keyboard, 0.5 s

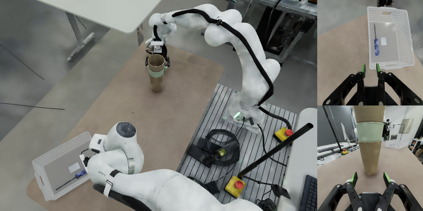R -9 993 822, -5 19 -98, -100 0 5, 83. L -254 944 247, -43 90 -12, -54 -15 83, 39. Camera 1056, 0 86 51, 100 0 0

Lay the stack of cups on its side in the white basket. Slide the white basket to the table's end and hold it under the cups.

R> a1 r1 s36 x1 L> a10 f24 s5
